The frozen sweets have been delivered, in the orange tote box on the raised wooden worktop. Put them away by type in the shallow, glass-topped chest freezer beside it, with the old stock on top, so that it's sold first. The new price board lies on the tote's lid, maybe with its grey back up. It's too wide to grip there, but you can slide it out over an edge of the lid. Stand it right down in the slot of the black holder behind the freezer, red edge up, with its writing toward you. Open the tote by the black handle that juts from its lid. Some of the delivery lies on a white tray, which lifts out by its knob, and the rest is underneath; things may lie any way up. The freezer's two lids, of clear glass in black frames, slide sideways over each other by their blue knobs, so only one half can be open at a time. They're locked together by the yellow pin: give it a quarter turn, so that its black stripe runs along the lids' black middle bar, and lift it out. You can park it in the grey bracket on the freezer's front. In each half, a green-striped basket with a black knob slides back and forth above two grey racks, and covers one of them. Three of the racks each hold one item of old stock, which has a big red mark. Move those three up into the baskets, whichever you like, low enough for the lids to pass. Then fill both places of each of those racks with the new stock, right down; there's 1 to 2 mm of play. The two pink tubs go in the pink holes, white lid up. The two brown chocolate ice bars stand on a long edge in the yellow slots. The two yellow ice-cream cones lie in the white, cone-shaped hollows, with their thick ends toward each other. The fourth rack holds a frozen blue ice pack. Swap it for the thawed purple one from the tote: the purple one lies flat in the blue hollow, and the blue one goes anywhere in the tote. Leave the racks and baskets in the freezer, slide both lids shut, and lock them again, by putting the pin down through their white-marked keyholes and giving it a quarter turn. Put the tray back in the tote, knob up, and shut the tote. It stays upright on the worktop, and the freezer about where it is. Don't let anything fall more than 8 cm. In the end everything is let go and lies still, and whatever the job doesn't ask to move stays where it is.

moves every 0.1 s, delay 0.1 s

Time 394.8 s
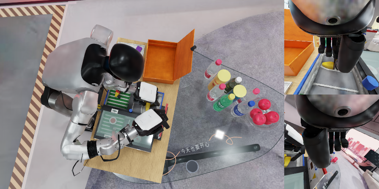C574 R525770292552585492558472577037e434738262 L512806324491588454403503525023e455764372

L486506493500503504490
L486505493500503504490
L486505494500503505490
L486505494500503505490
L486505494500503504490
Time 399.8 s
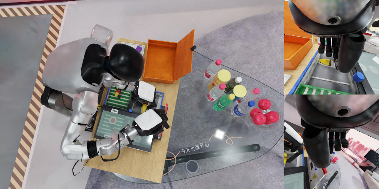C574 R525770292552585492558472577038e434738262 L508805322484582445403499526023e455764375

L494500490495502501490
L497498494497501500490
L499497495
L501496496
L501496496
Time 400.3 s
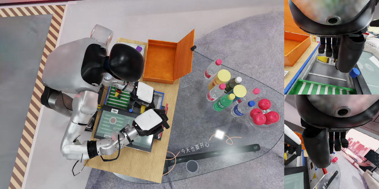C574 R525770292552585492558472577038e434738262 L506805320482580443404498528023e455764375

L501496496
L501496496
L501496497
L501497497
L501497498
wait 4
L501503501501499499490
L502506503502497499490
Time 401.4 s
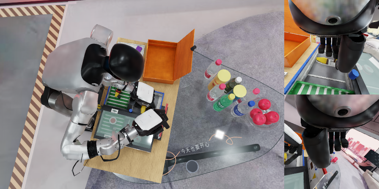C574 R525770292552585492558472577038e434738262 L506804320483580442404499527023e454764375

L502506504502497499490
L501508505502497500490
L501509506502497500490
L500510505502498501490
L499510504502499501490
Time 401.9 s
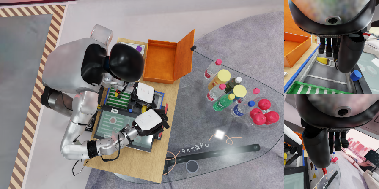C574 R525770292552585492558472577038e434738262 L507806320487581444403501524023e454764374

L499511503
L499510503502499500490
L499507502
L498505502
L498504503
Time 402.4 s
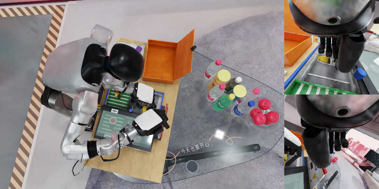C574 R525770291552585492558472577038e434738262 L508808321488583445403501524023e453764373

L499503502
L498503502
L499502502
hold
hold
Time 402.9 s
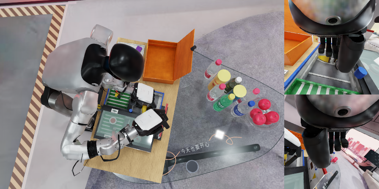C574 R525770291552585492558472577038e434738262 L507809321487583445403501523023e453764373

hold
L499503501
L499504502500499501490
L500506502501499500490
L501506501
L500508500502500499490
L498510500
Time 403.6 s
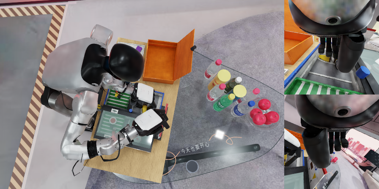C574 R525770291552585492558472577038e434738262 L508811321488583446403501522023e453764373

L499508502
L499504501
L498503501
L498503501
L498502501
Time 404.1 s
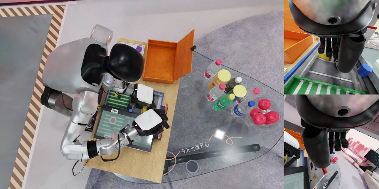C574 R525770291552585492558472577038e434738262 L508812321489584446403502522023e452763372

L497502501
L498502501
L498502501
L498502501
L498502501
L498502501
L499502501
L499502501
L498502501
L498502501
L498502501
L498502501
L499502502
L499502502
L498502502501500501529
L498502502501500501529
L499502502501500501517
L497502502501500501507
L497502502501500501505
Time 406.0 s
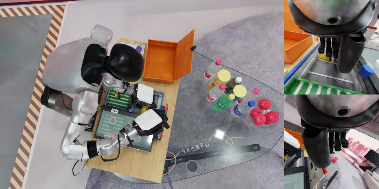C574 R525770291552585492558472577038e434738262 L508812322489584446403502522037e453764372

L498502502501500501505
L498502501501500501505
L498494502501501501505
L499486503500500500505
L501482509504499497505
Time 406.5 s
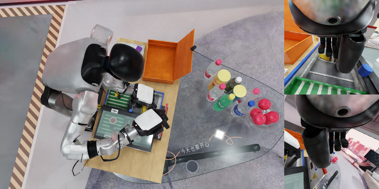C574 R525770291552585492558472577038e434738262 L506812323486584448403498523038e453764373

L510478513507498491505
L513480512508499489500
L514483508506499489500
L515484504505500489500
L514485502504500490500
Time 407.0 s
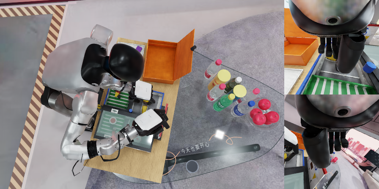C574 R525770291552585492558472577038e434738262 L506809330491591459402500521040e453764374

L513485501503500490500
L514485500503500490500
L512486498502500491500
L511487496500500493500
L510488494498500494500
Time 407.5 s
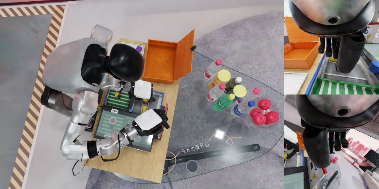C574 R525770291552585492558472577038e434738262 L507808332495594465402503521040e453764373

L510488493498501494500
L510488493498501494500
L510488493498501495500
L509490494498501495500
L507493496498500497500
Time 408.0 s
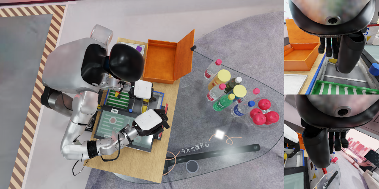C574 R525770291552585492558472577038e434738262 L508806331498593465402506521040e453764373

L504496498
hold
hold
hold
hold
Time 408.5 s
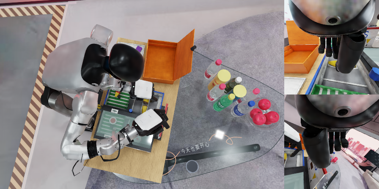C574 R525770291552585492558472577038e434738262 L509805330500593463402508521040e454764373

hold
L500500500500505504484
L500500500499511508484
L500499499498514511475
L499499498497514513481
L496503499497509510494
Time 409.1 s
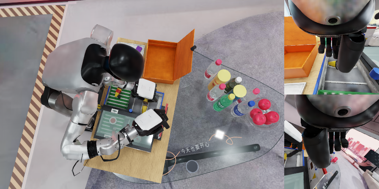C574 R525770291552585492558472577038e434738262 L510805330485592464406498535008e458764378

L495505501498504505500
L495507503499501503495
L498507505e504499506
L499505504
L499504503
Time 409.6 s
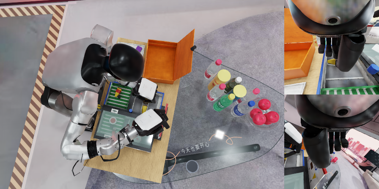C574 R525770291552585492558472577038e434738262 L509807330479590463408494539000e461764382

L500503503
L501502503
L501502503
L501502503
L501501503
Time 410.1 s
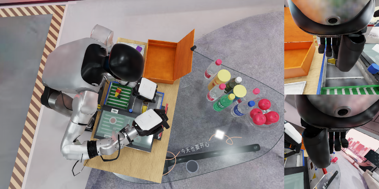C574 R525770291552585492558472577038e434738262 L508807331478590463408494539000e461763383

hold
hold
hold
hold
L501501500
L502502500
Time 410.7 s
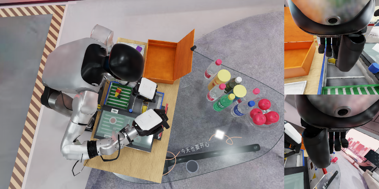C574 R525770291552585492558472577038e434738262 L508807331478590463408494539001e461763383

L502503500
L502504501
L499503502
L496503502
L493502503
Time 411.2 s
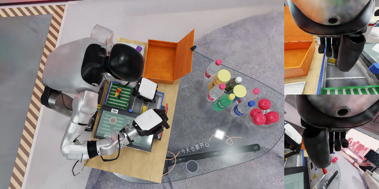C574 R525770291552585492558472577038e434738262 L509808331479590462408495539001e461763383

L491502503
L491502503
L491502503
L493502502
L494502502
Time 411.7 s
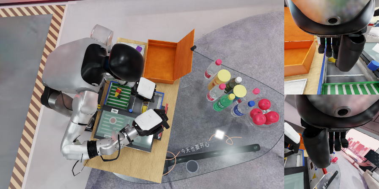C574 R525770291552585492558472577038e434738262 L507808332479590462408495538001e460763384

L497502502
L497502501
L497502501
L497502501
L498502501
L498501501
L498501501
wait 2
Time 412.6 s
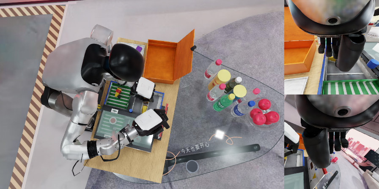C574 R525770291552585492558472577038e434738262 L506808332479590463408495538001e459763384

hold
L500498500
L501496500500499500500
L507496498
L516494495
L513495495
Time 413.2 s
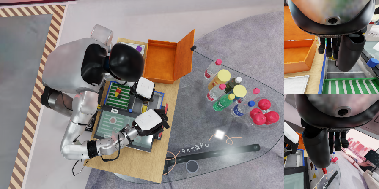C574 R525770291552585492558472577038e434738262 L507808332478591464408493538001e460763383

L508499497
L505502498
L504502498
L501503499
L499504500
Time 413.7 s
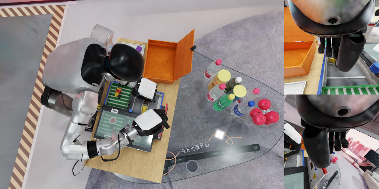C574 R525770291552585492558472577038e434738262 L509808331480591463408495538001e461763383

L498505500e504500501
L496505501e503500501
L494505501
L493504503
L491505503
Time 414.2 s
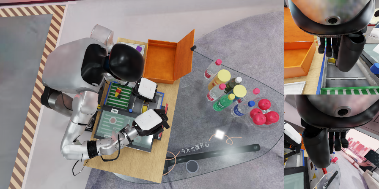C574 R525770291552585492558472577038e434738262 L509808331482590462407497537001e461763383

L490505503
L490505504
L491505503501500503500
L493505503501500503500
L494505502501500503500
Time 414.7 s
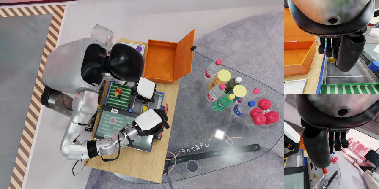C574 R525770291552585492558472577038e434738262 L508808331482591462407497537001e460763383

L494505502501500503500
L494505502501500503500
L494505502
L494505502
L495504502
L496504501
L496503501
L497503501
L497503501
L497503501
L497503501
L497503501
L497503501
L497503501
L497503501
L497503501
L495503502
L494503502
L493503502
L492504502
L491504502
L490504503
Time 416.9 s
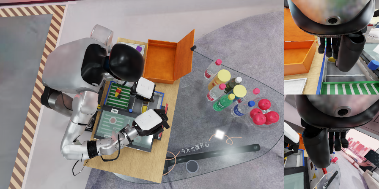C574 R525770291552585492558472577038e434738262 L507808332483591461407498537001e459763384

L491504502
L493504501
L505496499499500497500
L511491497498500494500
L511491497498500494500
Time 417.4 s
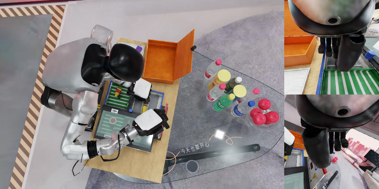C574 R525770291552585492558472577038e434738262 L501812333476590464408490538001e458763384

L510492496498500495500
L508494497499500496500
L506495498
L504497498
L501498498
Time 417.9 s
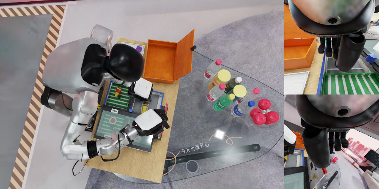C574 R525770291552585492558472577038e434738262 L504810333479591463408494538001e458763384

hold
hold
hold
hold
L500496499
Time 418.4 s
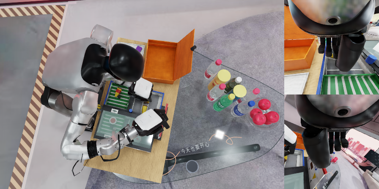C574 R525770291552585492558472577038e434738262 L504809332480591463408495538001e459763384

L501491499499500501500
L506490498500500501518
L509493497501499501518
L513497497502498500531
L514500498503498500525
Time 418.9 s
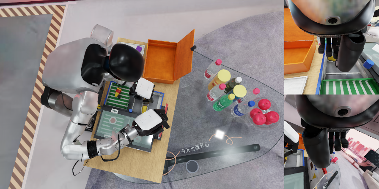C574 R525770291552585492558472577039e434738262 L506806330479590463407494537020e461764382

L513504499505497501529
L511505499506496501520
L507508501508495502511
L504510504508496502506
L503510505507496502505e507500488
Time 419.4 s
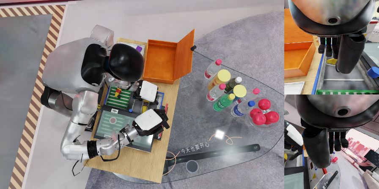C574 R525770291552585492558472577039e434738262 L510808329478593469406489533044e464764376

L502509504505498501505e507500493
L501509503504499500505
L498510501
L499507500
L499504500
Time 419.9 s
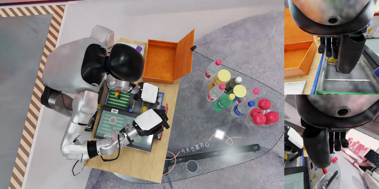C574 R525770291552585492558472577039e434738262 L511811330480594473405488530044e465764373

L497504501501500501460
L497503501501500501460
L497503500501500501476
L498502501501500501481
L498502501501500501481
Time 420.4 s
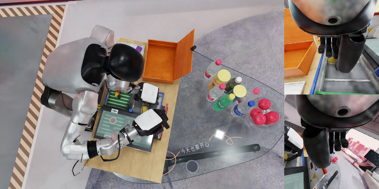C574 R525770291552585492558472577039e434738262 L511811330480594473405488530024e465764373

L498502501500500501481
L498502501
L498502501
L498502501
L498502501
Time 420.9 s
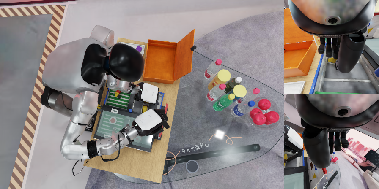C574 R525770291552585492558472577039e434738262 L511811329480594473405488530024e465764372

L498502501
L498502501
L498502501
L498502501
L498502501
L498502501
L498502501
L498502501
L498502501
L498500501500500497490
L498498502499500493490
L497497501497500488490
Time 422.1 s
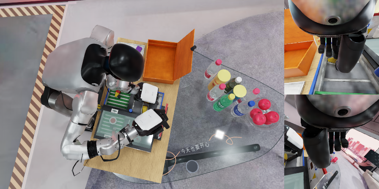C574 R525770291552585492558472577039e434738262 L510811330483595473405492530024e463764373

L498496500496500484490
L499496500495500482490
L500496499495500482490
L500496499495500481490
L501495498495500480490e468493497
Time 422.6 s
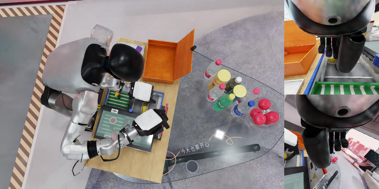C574 R525770291552585492558472577039e434738262 L509810330506594467406517530024e455764375

L502495498496500486490e478495497
L503497499498500494490
L503497498
L502498499
L501498499
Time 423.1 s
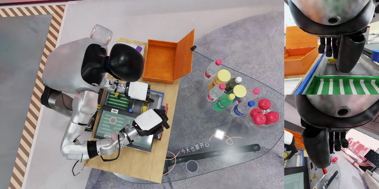C574 R525770291552585492558472577039e434738262 L509809330516592464409528530024e448762375

L501498500
L501498500
L501498499
L501498500
L501498499
L501498499
L501498500
L501498499
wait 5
L501500499
L502500498
L502501498
L502502499
L501504499501500502490
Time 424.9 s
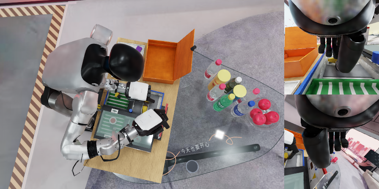C574 R525770291552585492558472577039e434738262 L509809330517592464409528530024e449763375

L501506499
L500505500501499502530
L500504501500499501530
L500503501500499501518
L498505502500499502507
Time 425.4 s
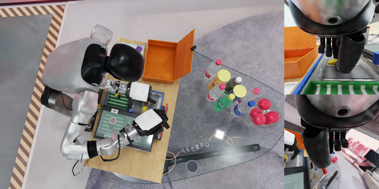C574 R525770291552585492558472577039e434738262 L511809329517592464409529530039e450763374

L497505503501499502505
L497505502501500502505
L497505502501500502505
L497505502501500502505
L497504502501500502505
L497504502
L498504502
L498504502
L497504502
L497504502
L498504502
L498504502
L497504502
L497504502
L497504502
L497504502
L497497502498501506500
L497489502495502511500
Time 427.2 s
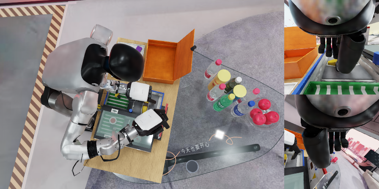C574 R525770291552585492558472577039e434739262 L511809329515592463408527530040e451763376

L497481499493509513500
L501473497491513511500
R492505512504500500496 L507467494492514504500
R484510523508499501500 L510467495493511500500
R478513532510498501500 L511469497495509497500
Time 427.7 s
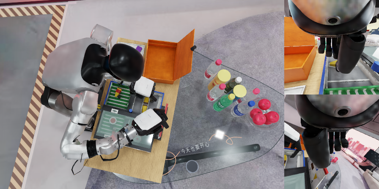C574 R523771294552585495559469575039e432740264 L510804331492590458410512543040e459762388

R484510525507498501500 L511476498496505496500
R484510526507498501500 L516481501497507495500
R480512529508498501500 L522484506498509494500
R475514535510498502500 L525484507497513494500
R482510528507498501500 L520484502496508495500
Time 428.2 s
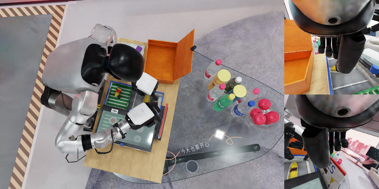C574 R515776305550586506559460570039e425744270 L513800334487590459418513556040e465757397

R480509527507498503493 L522483502495508494500
R475512529507498505493 L524482502495510493500
R469514534509499507500 L526482505496513493500
R478508527506499504500 L521483501495508494500
R476508525506499506500 L520483502495508493500
